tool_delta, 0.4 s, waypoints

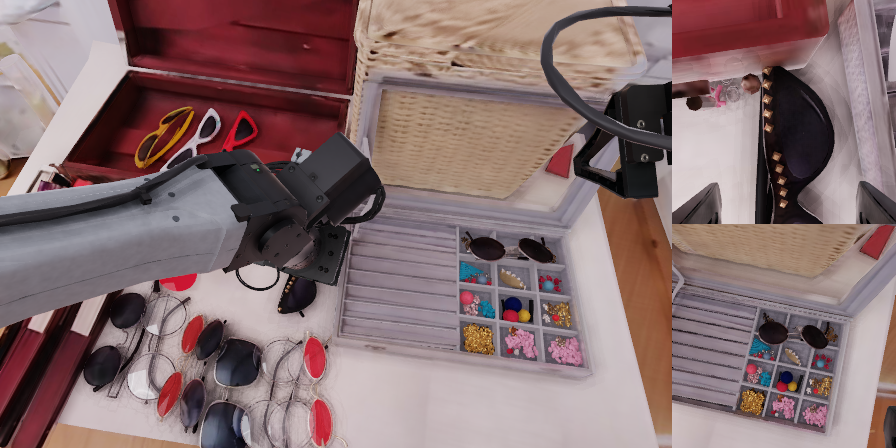R 255 244 209, -6 89 46, 99 0 12, 98. L -11 500 248, 12 93 35, 96 -2 -28, 62. Camera 552, 5 86 50, 100 -6 0

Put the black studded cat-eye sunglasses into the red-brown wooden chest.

R500500500500500500501 L484496529503496500501
